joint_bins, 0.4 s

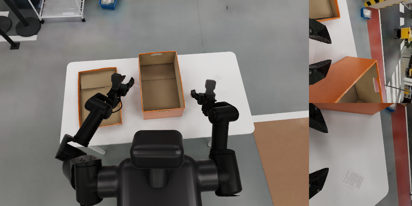R joints 1 -11 -10 -123 -38 78 -26, 498 -305 81, 69 -8 -72, -15 -99 -2, 78. L joints -20 34 -34 -97 48 34 16, 613 147 86, 81 -29 -51, -32 -95 3, 39. Camera -6 9 1218, 36 -2 -93, -5 -100 0

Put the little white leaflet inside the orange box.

97 136 120 172 121 120 97 213 147 127 142 103 146 144 172 108
